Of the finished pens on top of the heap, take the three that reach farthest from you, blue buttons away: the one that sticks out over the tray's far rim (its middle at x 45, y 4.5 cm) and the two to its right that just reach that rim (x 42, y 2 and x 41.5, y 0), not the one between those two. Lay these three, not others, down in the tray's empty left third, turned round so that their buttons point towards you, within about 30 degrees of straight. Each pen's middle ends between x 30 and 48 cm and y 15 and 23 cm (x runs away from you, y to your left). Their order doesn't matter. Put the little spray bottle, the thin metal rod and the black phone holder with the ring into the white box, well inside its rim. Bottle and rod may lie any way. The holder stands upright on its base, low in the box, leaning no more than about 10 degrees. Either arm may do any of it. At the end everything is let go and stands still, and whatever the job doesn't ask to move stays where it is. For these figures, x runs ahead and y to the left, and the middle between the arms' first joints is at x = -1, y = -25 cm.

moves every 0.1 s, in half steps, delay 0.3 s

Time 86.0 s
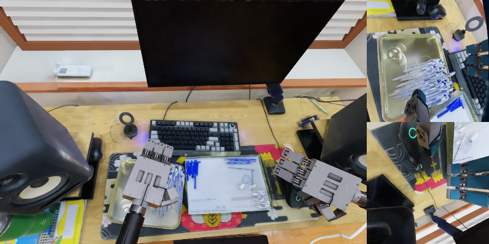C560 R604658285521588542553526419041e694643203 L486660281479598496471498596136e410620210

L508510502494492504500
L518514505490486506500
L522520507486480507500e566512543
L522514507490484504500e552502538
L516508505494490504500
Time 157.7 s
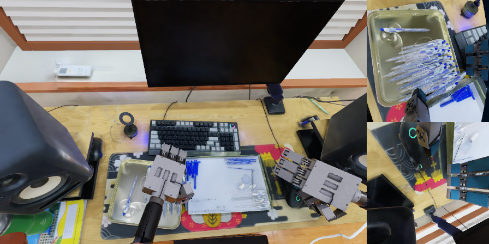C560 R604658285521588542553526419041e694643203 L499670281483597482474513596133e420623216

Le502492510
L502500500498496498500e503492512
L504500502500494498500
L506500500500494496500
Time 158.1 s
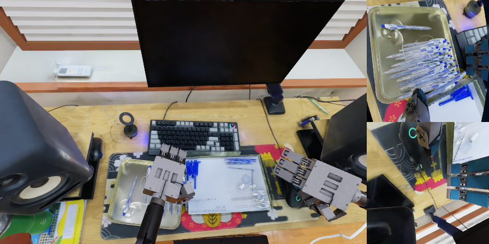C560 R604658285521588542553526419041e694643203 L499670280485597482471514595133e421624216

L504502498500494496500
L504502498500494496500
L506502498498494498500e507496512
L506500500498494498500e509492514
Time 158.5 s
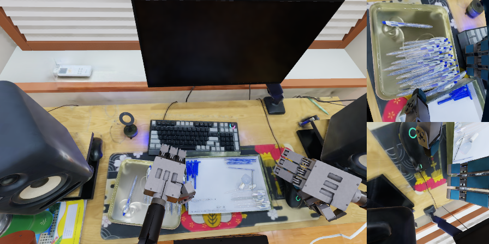C560 R604658285521588542553526419041e694643203 L500670280488597481468514594133e422624217

L506498500500494496500
hold
hold
hold
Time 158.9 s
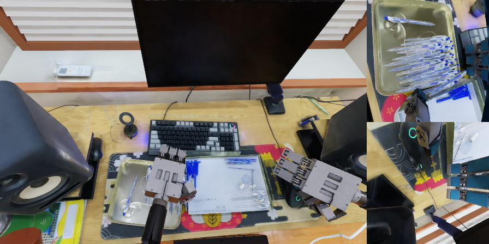C560 R604658285521588542553526419041e694643203 L501670280491597480464516592133e424624218

hold
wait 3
L504498504500496500500
L508498508500494500500
L512500507500492500495
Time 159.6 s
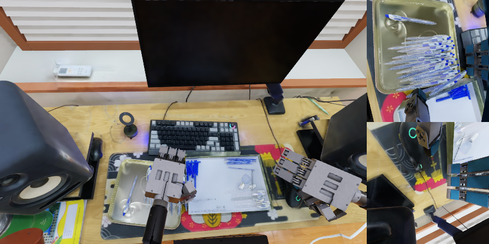C560 R604658285521588542553526419041e694643203 L501670280492598479463516592133e424624218

L512500507500492500495
L500500500500500500500
L500500500500500500500
L494494496
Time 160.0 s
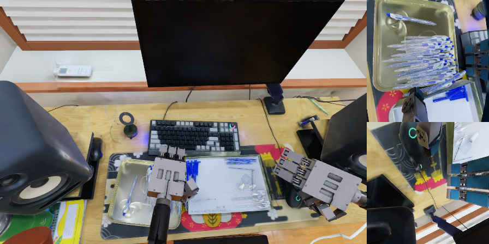C560 R604658285521588542553526419041e694643203 L502670281491597479459515590133e428626218

L492490492
L492494494
L496500498
hold
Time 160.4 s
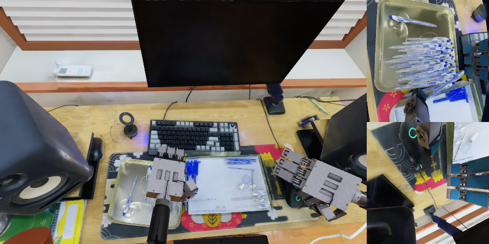C560 R604658285521588542553526419041e694643203 L501669281491597479458515590127e428626218

hold
hold
hold
L500494498
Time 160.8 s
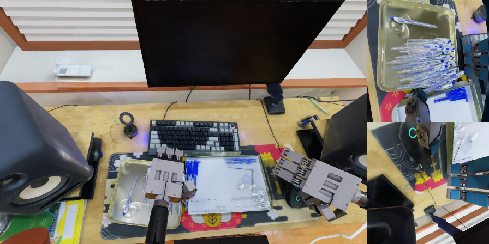C560 R604658285521588542553526419041e694643203 L501669280492597479458515589127e427625218

L498490498
L494492496500500496507
L490494492500498492507
L492498494
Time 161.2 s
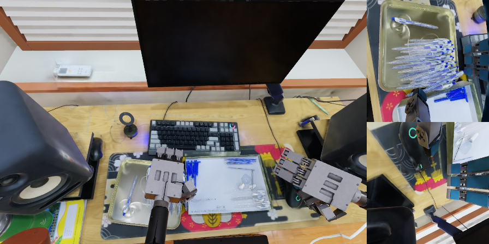C560 R604658285521588542553526419041e694643203 L500668280491597479458515589127e427625218

L496500500e492486510
Le495486512
hold
hold
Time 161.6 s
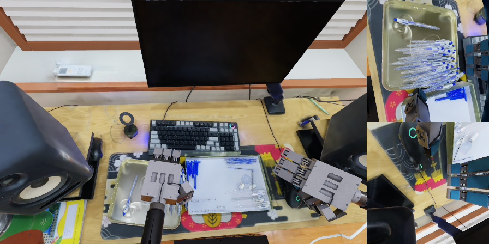C560 R604658285521588542553526419041e694643203 L499667279495598479458517589132e424625217

hold
hold
hold
L500502498
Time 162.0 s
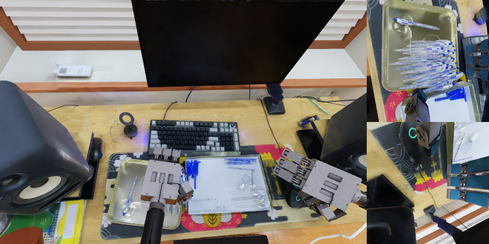C560 R604658285521588542553526419041e694643203 L499667279495598479458517589132e424623218

L500504498
L500506498
L500506498
L500504498e498490508
L500504498e497488512
L500504500
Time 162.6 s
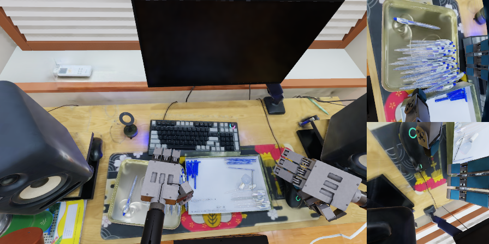C560 R604658285521588542553526419041e694643203 L499668279495598479458517589132e424624218

L500504500
L500504500
L500504498
L500504498
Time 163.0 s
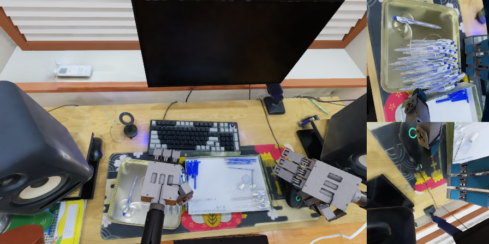C560 R604658285521588542553526419041e694643203 L499669278495598479458517589132e423622219

L500504500e500490510
L502504502e499488512
L502502504
hold
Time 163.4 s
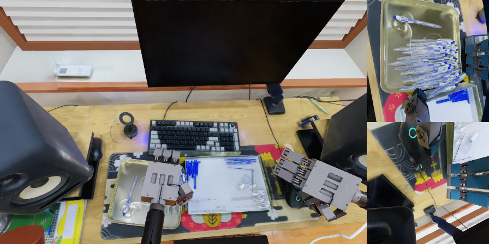C560 R604658285521588542553526419041e694643203 L499670278495598479458517589132e423622219

L500502502
L502502504
L502500504
hold
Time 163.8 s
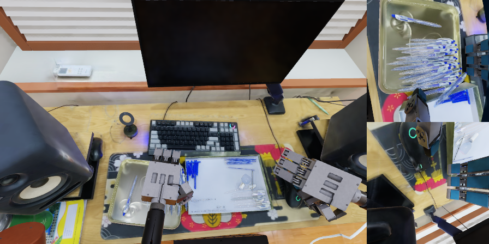C560 R604658285521588542553526419041e694643203 L499670279495598479458517589133e424621221

hold
hold
hold
L504494502494496498500
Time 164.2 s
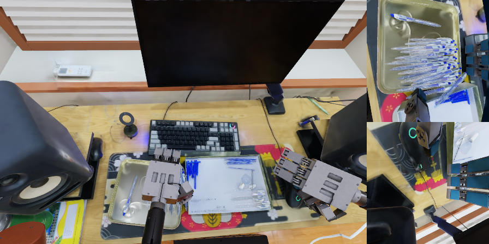C560 R604658285521588542553526419041e694643203 L499670279495598479458517589133e424621221

L508488502486492495500
L514490503490486496500
L516494503496482496500
L520498499498480494500
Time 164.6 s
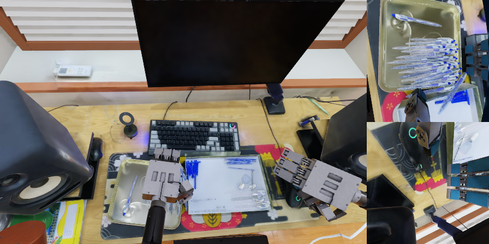C560 R604658285521588542553526419041e694643203 L500670280496597475456521587133e425621222

L522500501500478494500
L520502499502482496500
L516502499502488498500
L508502500500494498500
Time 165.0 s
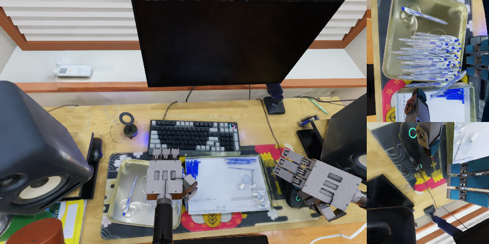C560 R604658285521588542553526419041e694643203 L502668280503596472446525581133e433623223

Le504510490
Le502508492
hold
hold
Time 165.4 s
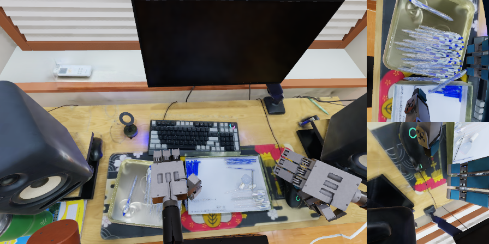C560 R604658285521588542553526419041e694643203 L506669280508596474439525575134e440627222

hold
hold
hold
L504504498504496502500
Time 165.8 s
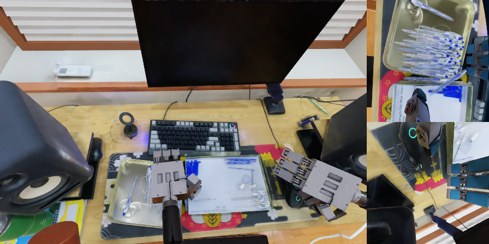C560 R604658285521588542553526419041e694643203 L506669280508596474439525575134e440628221

L508508498508492504500
L510508498506492502500
L510506500504492502500
L506504500
L504502498
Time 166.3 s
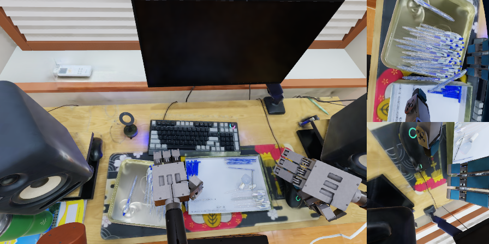C560 R604658285521588542553526419041e694643203 L506670280507597478436522573135e443629220

hold
hold
hold
hold
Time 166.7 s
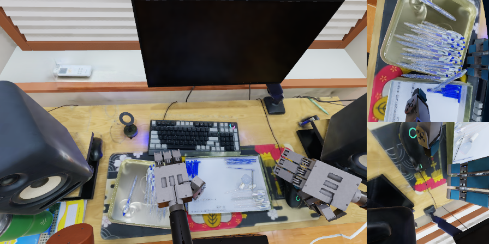C560 R604658285521588542553526419041e694643203 L507670280507598479433520572136e446630220

L502500506500496500500
L504500510500494500500
L504500510500494500495
L504500510502494500495
L502500508
L500500506
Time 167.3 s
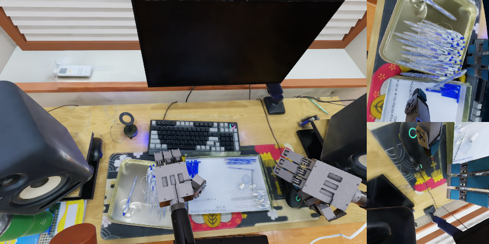C560 R604658285521588542553526419041e694643203 L508670282507598480431520570133e448630220

L498498504
L500498502
L500500502500500500484
L500500502500500500485
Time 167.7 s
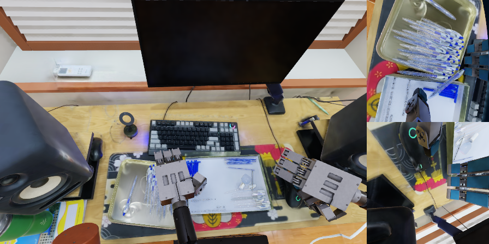C560 R604658285521588542553526419041e694643203 L508670283508598480430519569129e450630220

hold
hold
hold
hold
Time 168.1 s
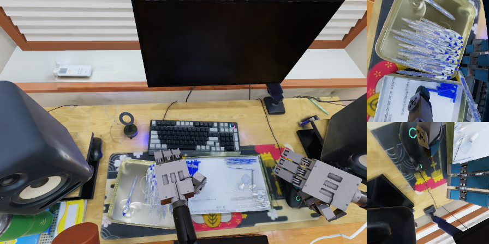C560 R604658285521588542553526419041e694643203 L508670284508598481430519569117e450630220

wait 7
L500500500498500500505
L500500500498500500505
hold
hold
hold
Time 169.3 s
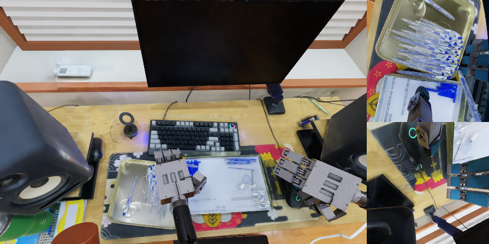C560 R604658285521588542553526419041e694643203 L508670284508598480430520569118e450630220

hold
L500500498500500500505
L500500498500500500505
hold
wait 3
